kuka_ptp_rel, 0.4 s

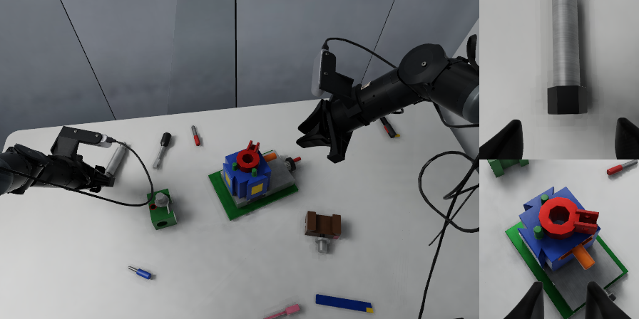R joints 11 100 -74 40 56 -80, 367 -123 224, 21 59 -78, 95 -32 1, 26. L joints 10 114 -62 -42 21 66, 435 322 64, 44 -17 -88, -35 -94 0, 58. Camera 10 48 710, 55 -8 -83, -14 -99 0

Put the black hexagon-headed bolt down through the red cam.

R: GRIP(25.9)
L: PTP_REL {A1 -1.18, A2 4.38, A3 -1.24, A4 -5.16, A5 -2.97, A6 3.87}
L: GRIP(51.7)
